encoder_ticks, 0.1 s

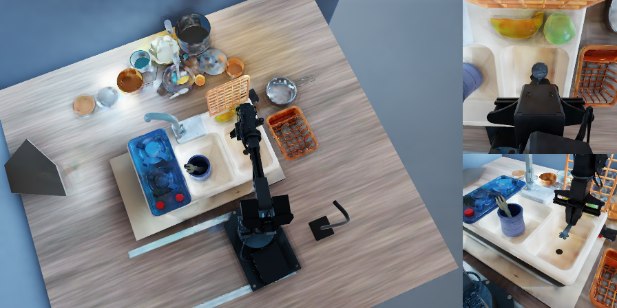R joints -17 -2 21 -2 73 -18, 254 -88 99, -3 -1 -100, 2 -100 1, 8. Camera -27 76 1131, 23 -9 -97, -41 -91 -1
1850,2028,2292,2022,2880,1848,8

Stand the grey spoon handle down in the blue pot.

1852,2023,2290,2026,2886,1544,0
